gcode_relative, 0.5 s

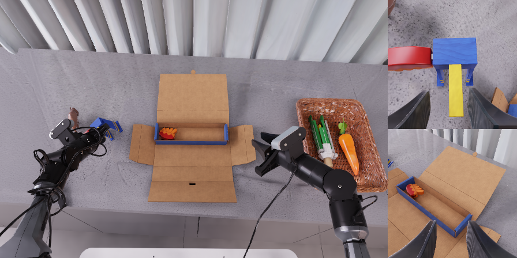R 322 -179 224, 69 59 -42, 64 -76 -1, 27. L 390 298 98, 68 -5 -73, 46 -75 48, 34. Camera -3 -10 854, 49 0 -87, 1 -100 0

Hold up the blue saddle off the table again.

T1 G91 G1 X0.0 Y0.0 Z0.0 A0.0 B0.0 C0.0 S27.7
T2 G91 G1 X8.0 Y-1.2 Z-4.2 A-0.2 B-0.3 C0.3 S33.6
